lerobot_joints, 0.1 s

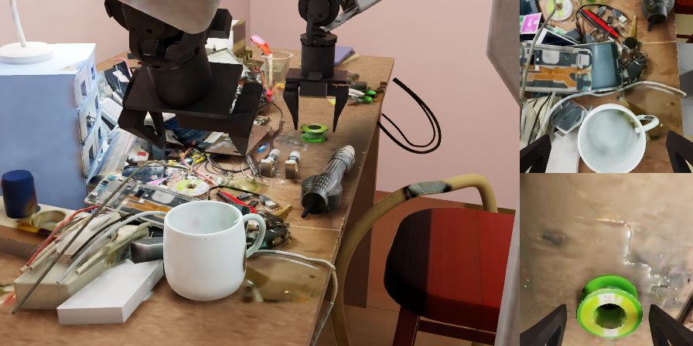R joints -43 -69 80 108 12 -29 59, 416 -329 28, 0 0 -100, 98 18 0, 63. L joints 81 70 -111 -121 42 28 30, 415 162 171, 5 -53 -85, -100 -8 -1, 89. Camera 124 810 439, 30 -87 -40, -94 -33 0
{"right_j1.pos": -43.1, "right_j2.pos": -69.2, "right_j3.pos": 79.8, "right_j4.pos": 107.7, "right_j5.pos": 11.9, "right_j6.pos": -29.3, "right_j7.pos": 59.1, "right_grip.pos": 70, "left_j1.pos": 80.7, "left_j2.pos": 70.1, "left_j3.pos": -111.1, "left_j4.pos": -121.1, "left_j5.pos": 41.8, "left_j6.pos": 27.8, "left_j7.pos": 30.4, "left_grip.pos": 99}

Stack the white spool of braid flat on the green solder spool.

{"right_j1.pos": -44.5, "right_j2.pos": -70.9, "right_j3.pos": 79.1, "right_j4.pos": 110.2, "right_j5.pos": 11.5, "right_j6.pos": -30.4, "right_j7.pos": 60.8, "right_grip.pos": 71, "left_j1.pos": 80.7, "left_j2.pos": 70.1, "left_j3.pos": -111.1, "left_j4.pos": -121.1, "left_j5.pos": 41.8, "left_j6.pos": 27.8, "left_j7.pos": 30.4, "left_grip.pos": 99}
